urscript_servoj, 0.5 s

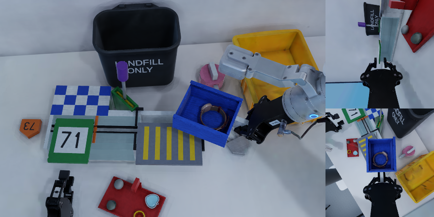R joints 103 52 -109 -86 60 42 42, 508 -185 152, 21 40 -89, 89 -46 0, 10. L joints -42 51 100 -109 -1 52 58, 444 162 71, 99 -10 -2, -3 -5 -100, 24. Camera 203 -19 744, 51 -2 -86, -4 -100 0
servoj([1.7946, 0.9073, -1.9058, -1.5031, 1.0477, 0.7389, 0.7410]) # right
rq_move(219) # right
servoj([-0.7283, 0.8916, 1.7514, -1.9107, -0.0092, 0.9068, 1.0133]) # left
rq_move(167) # left

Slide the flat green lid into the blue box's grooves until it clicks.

rq_move(255) # right
servoj([-0.7253, 0.8408, 1.7448, -1.8649, -0.0083, 0.9719, 1.0213]) # left
rq_move(165) # left
